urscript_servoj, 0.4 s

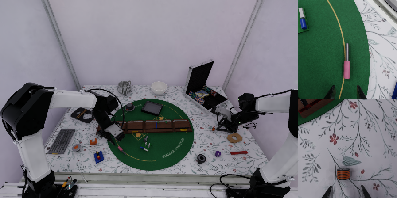R joints -10 98 53 -34 -29 -66, 328 -374 39, 26 44 -86, 86 -50 1, 36. L joints -31 108 68 -57 30 102, 221 174 44, -32 -39 -87, -76 65 -1, 28. Camera -167 -1 655, 76 2 -65, 2 -100 0
servoj([-0.1675, 1.7037, 0.9337, -0.5939, -0.5029, -1.1568]) # right
rq_move(158) # right
servoj([-0.5382, 1.8781, 1.1946, -0.9910, 0.5177, 1.7831]) # left
rq_move(180) # left

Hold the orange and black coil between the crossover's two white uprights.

servoj([-0.1411, 1.7165, 0.9133, -0.5525, -0.4969, -1.1338]) # right
rq_move(161) # right
servoj([-0.5577, 1.8918, 1.1767, -0.9543, 0.5181, 1.7611]) # left
rq_move(182) # left
